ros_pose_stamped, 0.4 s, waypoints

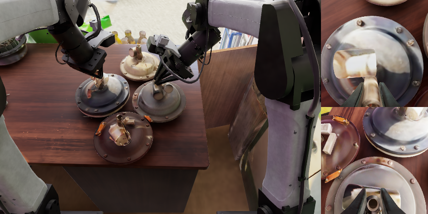R 358 4 129, -19 71 -68, 98 21 -5, 15. L 381 183 127, 25 -14 -96, -47 -89 1, 16. Camera -85 -1 556, 62 0 -78, 0 -100 0
right_pose: {position: {x: 0.3577, y: 0.0042, z: 0.1290}, orientation: {x: -0.585, y: -0.704, z: -0.235, w: 0.327}}
right_gripper: {position: 0.0152}
left_pose: {position: {x: 0.3811, y: 0.1830, z: 0.1270}, orientation: {x: 0.961, y: -0.236, z: 0.138, w: 0.041}}
left_gripper: {position: 0.0157}

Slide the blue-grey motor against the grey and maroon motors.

right_pose: {position: {x: 0.3567, y: 0.0270, z: 0.1543}, orientation: {x: -0.548, y: -0.712, z: -0.274, w: 0.344}}
right_gripper: {position: 0.0000}
left_pose: {position: {x: 0.3730, y: 0.1504, z: 0.1470}, orientation: {x: 0.948, y: -0.260, z: 0.162, w: 0.088}}
left_gripper: {position: 0.0000}
